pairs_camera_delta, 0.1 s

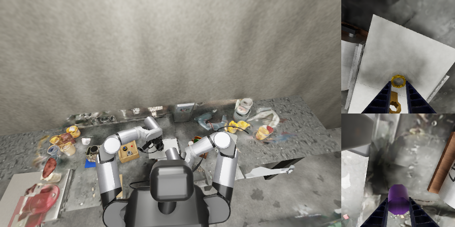R 34 415 1048, -1 64 77, -43 -70 57, 31. L -84 249 1152, 1 62 78, -54 -65 53, 24. Camera 1155, -1 -62 -78

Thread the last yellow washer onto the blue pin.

R: position x=-2 y=-13 z=-12 rotation rx=-5.5 ry=-4.7 rz=+6.3 grip=-31 | L: position x=-19 y=-13 z=-11 rotation rx=+0.5 ry=-0.4 rz=-1.3 grip=-11
